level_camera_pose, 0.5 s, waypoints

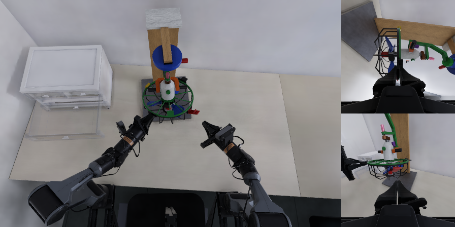R 166 859 296, -59 21 78, 81 15 57, 0. L -72 839 318, 56 20 80, -2 -97 25, 5. Camera 1088, 2 93 37, 100 -2 0
R541715324441521578581515557000 L482710330556520580498403525005

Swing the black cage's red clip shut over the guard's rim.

R536714333442521579581514556000 L482709329557519580498403525000
